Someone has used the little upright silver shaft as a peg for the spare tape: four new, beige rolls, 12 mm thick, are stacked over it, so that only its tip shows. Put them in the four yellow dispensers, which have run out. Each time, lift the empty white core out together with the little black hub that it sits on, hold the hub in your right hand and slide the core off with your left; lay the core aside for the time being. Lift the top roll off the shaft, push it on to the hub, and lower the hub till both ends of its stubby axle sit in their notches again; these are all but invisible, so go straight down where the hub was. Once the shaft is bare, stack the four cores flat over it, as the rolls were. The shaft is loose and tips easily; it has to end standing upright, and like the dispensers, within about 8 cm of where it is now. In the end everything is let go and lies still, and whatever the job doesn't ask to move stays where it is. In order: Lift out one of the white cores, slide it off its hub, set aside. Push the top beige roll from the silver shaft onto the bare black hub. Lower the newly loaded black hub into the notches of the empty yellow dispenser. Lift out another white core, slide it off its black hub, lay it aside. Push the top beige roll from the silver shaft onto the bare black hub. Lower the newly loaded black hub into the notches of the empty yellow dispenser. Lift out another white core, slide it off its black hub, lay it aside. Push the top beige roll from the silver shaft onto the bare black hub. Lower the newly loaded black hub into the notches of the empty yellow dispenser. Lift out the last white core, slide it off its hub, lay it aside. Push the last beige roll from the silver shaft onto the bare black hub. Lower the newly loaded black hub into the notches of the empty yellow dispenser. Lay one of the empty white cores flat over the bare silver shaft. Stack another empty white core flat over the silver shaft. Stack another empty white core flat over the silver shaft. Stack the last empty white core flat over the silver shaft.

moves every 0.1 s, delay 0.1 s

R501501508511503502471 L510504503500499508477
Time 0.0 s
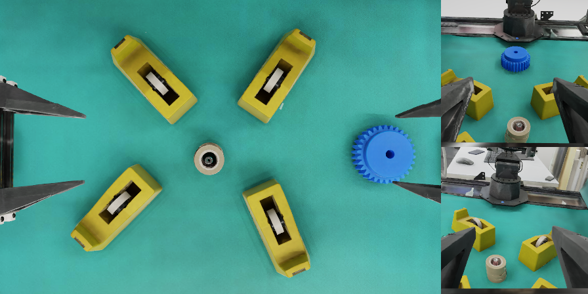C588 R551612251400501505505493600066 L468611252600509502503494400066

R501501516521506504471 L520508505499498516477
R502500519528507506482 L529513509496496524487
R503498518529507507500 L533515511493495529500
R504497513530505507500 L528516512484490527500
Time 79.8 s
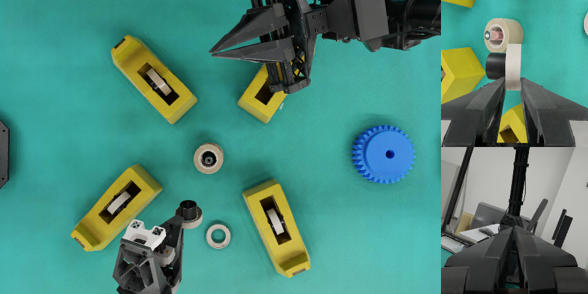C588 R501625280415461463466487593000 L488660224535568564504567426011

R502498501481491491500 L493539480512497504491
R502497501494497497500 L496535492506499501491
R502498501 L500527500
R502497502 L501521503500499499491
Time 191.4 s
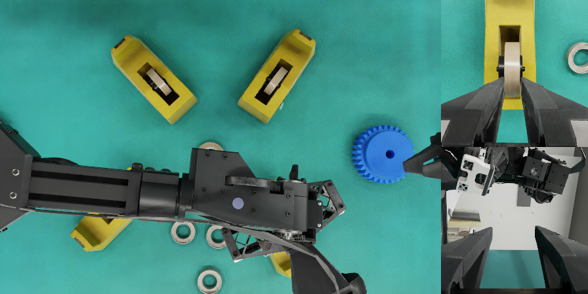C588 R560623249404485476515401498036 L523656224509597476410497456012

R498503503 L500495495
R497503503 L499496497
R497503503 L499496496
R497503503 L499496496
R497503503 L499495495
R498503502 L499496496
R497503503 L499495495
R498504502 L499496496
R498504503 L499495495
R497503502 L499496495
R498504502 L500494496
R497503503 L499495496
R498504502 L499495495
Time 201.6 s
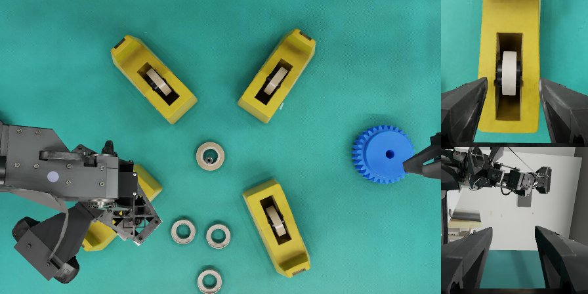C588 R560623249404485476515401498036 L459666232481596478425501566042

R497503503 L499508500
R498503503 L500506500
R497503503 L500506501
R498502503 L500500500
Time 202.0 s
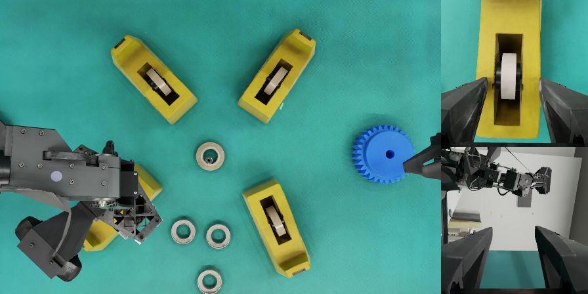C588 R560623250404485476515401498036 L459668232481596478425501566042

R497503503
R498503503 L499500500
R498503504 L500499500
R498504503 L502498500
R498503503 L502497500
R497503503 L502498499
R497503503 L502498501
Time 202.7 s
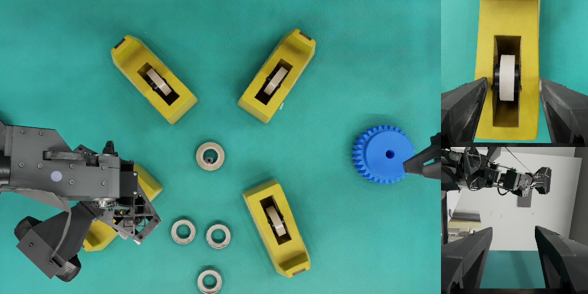C588 R560623249404485476515401498036 L458668232480595478425500566042

R497503503 L503498500
R498504503 L505498498499500499460
R497502503 L508498497499499499460
R497503502 L507499498499500499472
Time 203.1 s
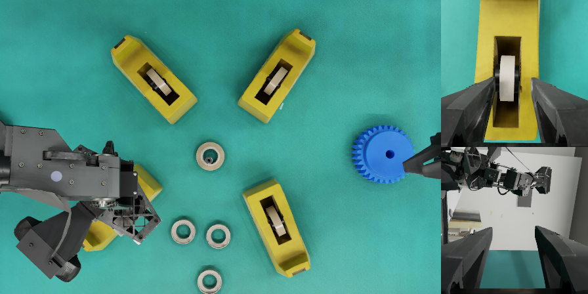C588 R560623250404485476515401498036 L458668231480595477425500566011

R498503502 L507498499500500499490
R498502502 L505499500500500499490
R498503502 L505498500500500499490
R497502502 L505490500
R497502503 L505481500500500497490
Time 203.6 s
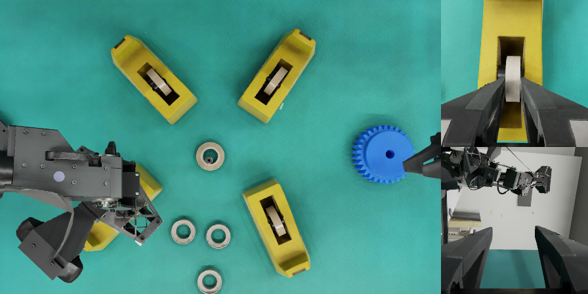C588 R560623250404485476515401499036 L459667231480595477425500566011

R497503503 L505470501500500497490
R498503502 L506461500500499497490
R497503502 L509450503500498497490
R498503502 L511442507500496497490
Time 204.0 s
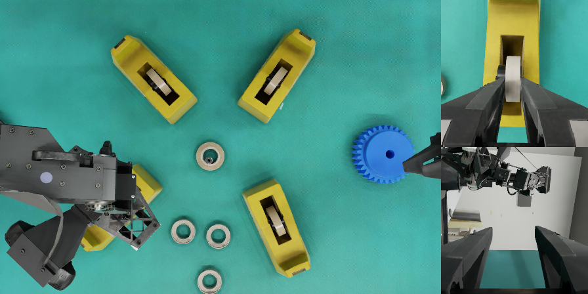C588 R560623250404485476515401499036 L459657231480595476425500566011

R498503503 L513452511498485499490
R498504503 L516465516496474500490
R498503503 L519475518494467500490
R497503503 L520479519494466500490
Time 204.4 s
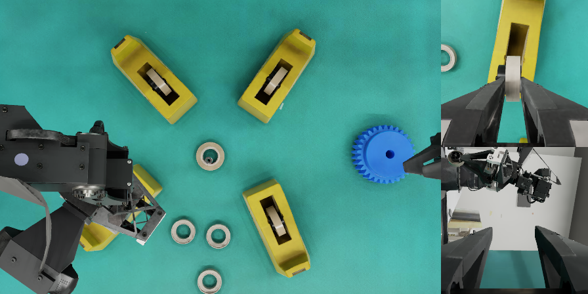C588 R560623249404485476516401498036 L463646234484594469411500545011

R497503503 L520480519494466499490
R497504503498501498500 L520480520494467498490
R497503503 L518482519493467498490
R498503502 L517484519493466498490
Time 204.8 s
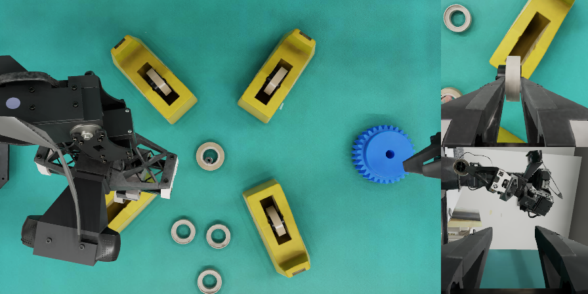C588 R560623250404486476515401498036 L469642239496591458400498506011

R498502502 L518485520494466498490
R498503503 L517485519494466497490
R498504502 L518484520494466496490
R498503502 L517484520494466495490
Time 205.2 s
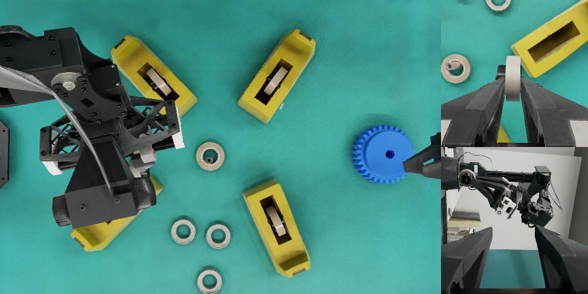C588 R560623249404485476516401498036 L475638245514588454406498466011

R488504508499499500500 L516485520494466495490
R478502513499497501500 L517485521494466495490
R463501521498493504500 L518484521495466494490
R452501527498492506500 L517485522496466494490
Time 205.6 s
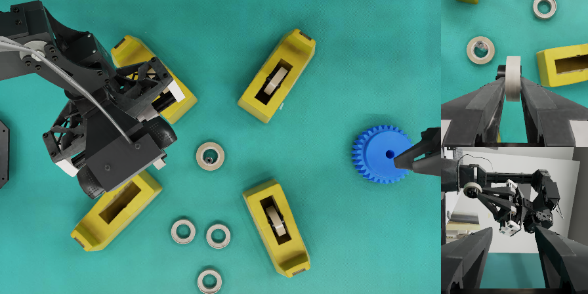C588 R554624252405484472518402498036 L482634251535584459428496431011

R444502531497490508500 L516484521497467493490
R440503533497490508500 L517484520497468492490
R439503533498489509500 L517484521498467492490
R440502532499489509500 L517484523499467492490
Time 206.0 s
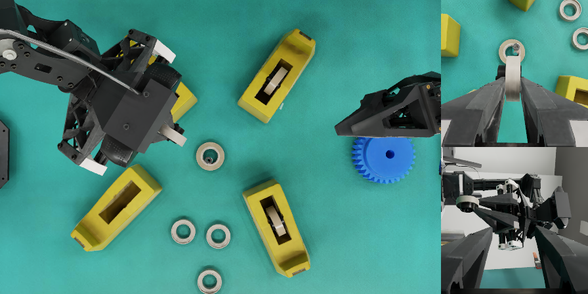C588 R534624264411474462526404504036 L489631258553580474461496408011

R440501532499489509500 L517483521500468491490
R441500532499489509500 L516483520501469491490
R446499529499490509500 L518480522502468490490
R451498526500491508500 L521476522504469490490
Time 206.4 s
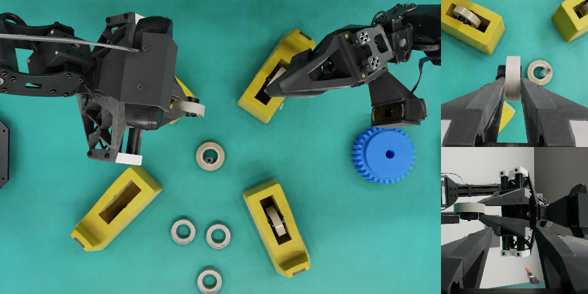C588 R514625276420465452535407509036 L495627266564577497502495400011

R462499519500492506500 L520474519504479492490
R470498515500494506500 L519470516505489493490
R483497507500496504500 L514478512504495495490
R491498502501498502500 L509484508503498496490
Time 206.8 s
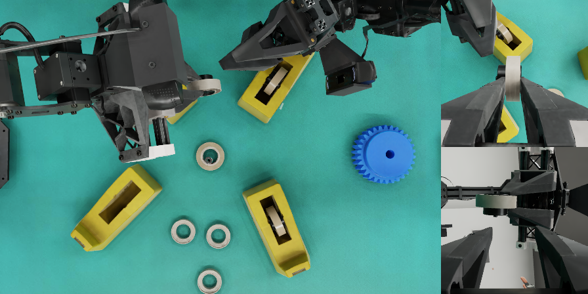C588 R503625282425460447540409513036 L499622271567573512522497402011

R496497499 L506488505502499497490
R497497498 L506489505501499497490
R498498498 L506491503
R498497498 L507491504501499497490
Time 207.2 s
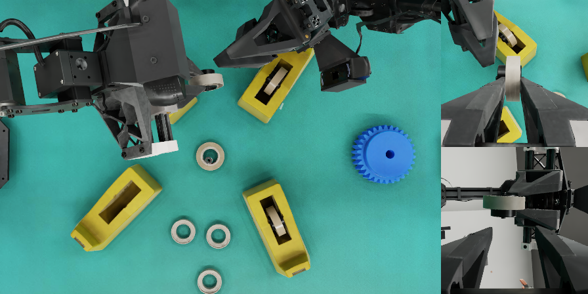C588 R503625282426460447540409513036 L499622272567573513522497403011

R497499498 L507490504502500497490
R497498498 L506490503502500497490
R498498498 L506489504502499497490
R498498499 L506490504502499497490
R498497499 L506490503501500497490
R498498498 L506490502501500497490
R498497499 L507489503501500497490
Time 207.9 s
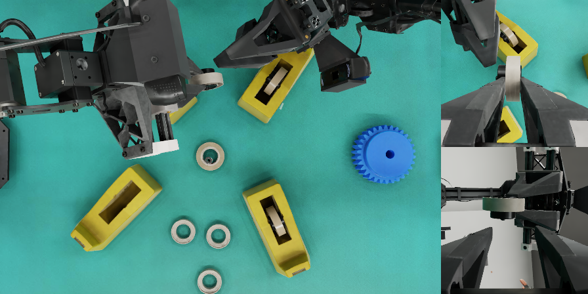C588 R503625282426460447540409513036 L499622272567573513523497403011

R498498499 L506489504502500497490
R498498499 L506490504502500497490
R498498499 L506491503502500497490
R497497499 L506491503501500497490
R498497499 L506491504502500497490
R498498498 L506491503502500497490
R498497499 L506490503502500497490
R498498499 L506491503501500497490
R498497500 L506490503501500497490
R498498500 L506490504502500497490
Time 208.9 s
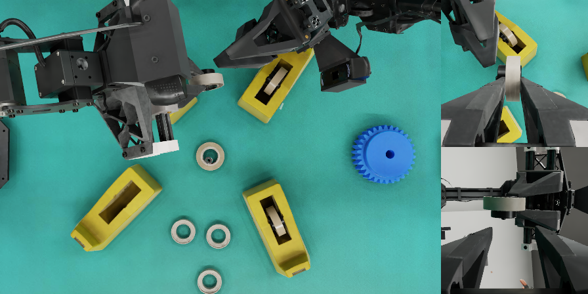C588 R503625282426460447540409513036 L499622272567574513522497403011

R498498499 L506490503502500497490
R498499499 L506490503502500497490
R491497495501500499500 L506490504501499497490
R485496493501500498500 L506491503501500497490
R480493490501500498500 L506490504502500497490
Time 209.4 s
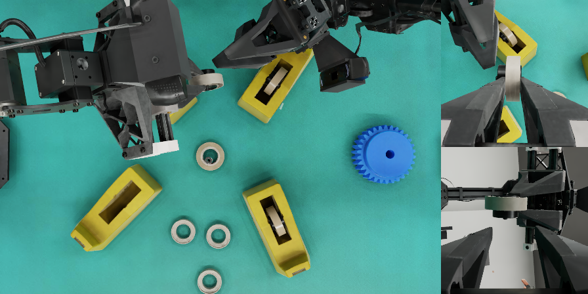C588 R501626281425462447538408513036 L499622272566574513522497403011

R479491491501500498500 L506490503501499497490
R482489493 L506489503502499496490
R485488496 L506489503502500496490
R491491496 L506489504502500496490
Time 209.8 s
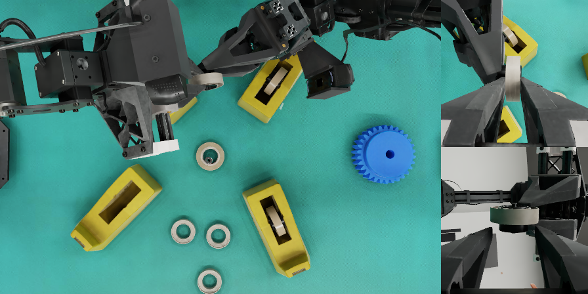C588 R495624279424464446535407513036 L499622272567573514523497403011

R496495494 L506491502501500497490
R499496495 L506492503
R499496497 L506491503501500497490
R499495497 L505490503502500497490
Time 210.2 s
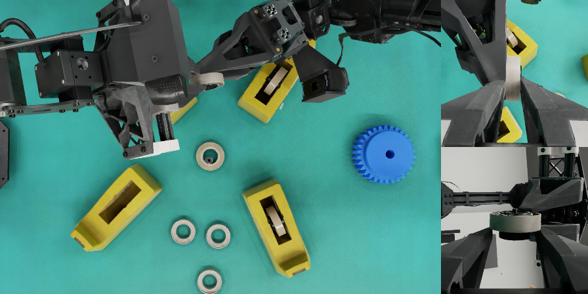C588 R494624277424464446535407513036 L499622272567573513523497403011

R499497499 L506490503502500497490
R499496500 L506491503501500497490
R499496499 L506490504502500497490
R499497499 L505491503501500497490
R499496499 L505491503501500497490
R500496499 L506490504502500497490
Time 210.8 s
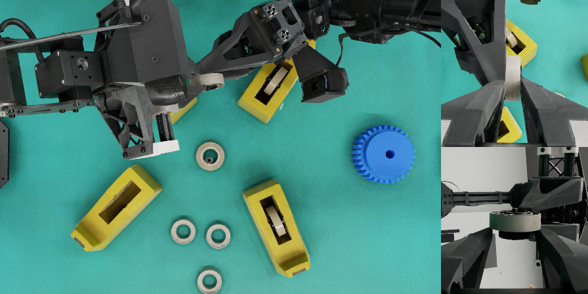C588 R494624278424464446535407513036 L499622272567573513522497403011

R500496499 L506492503502500497490
R499496499 L505491504502499497490
R500497498 L505491504
R500496499 L506490503501500497490
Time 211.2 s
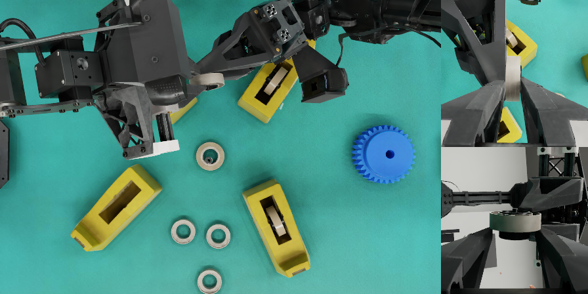C588 R494624278424464446535407513036 L499622272567573514523497403011

R500497499 L506491503
R500497499 L506490503502500497490
R500497499 L506491503502500497490
R500496499 L505490504502499497490
